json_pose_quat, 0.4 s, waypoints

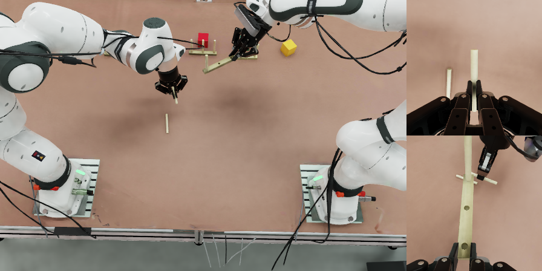R 427 -118 243, -30 54 -79, 87 49 0, 17. L 331 110 109, -15 -12 -98, 25 -96 8, 8. Camera -315 0 1169, 40 -1 -91, 2 -100 2
{"right": {"position": [0.427, -0.118, 0.243], "rotation": [0.278, -0.478, -0.816, -0.165], "gripper": 0.017}, "left": {"position": [0.331, 0.110, 0.109], "rotation": [0.052, 0.987, 0.124, -0.084], "gripper": 0.008}}

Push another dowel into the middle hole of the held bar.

{"right": {"rotation": [0.278, -0.478, -0.817, -0.165], "gripper": 0.000}, "left": {"position": [0.395, 0.088, 0.208], "rotation": [0.198, 0.919, 0.162, -0.300], "gripper": 0.000}}
